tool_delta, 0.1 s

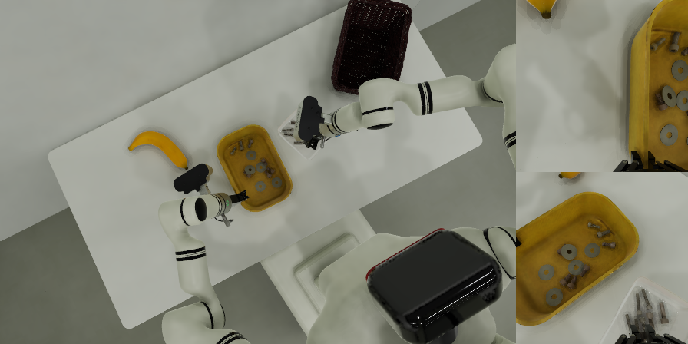R 133 912 199, -30 95 4, 17 1 98, 12. L -54 957 18, 28 95 9, 85 -29 44, 9. Camera 1007, 0 99 10, 100 0 0

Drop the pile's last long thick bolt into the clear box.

R476512532499498500488 L500500500500500500496
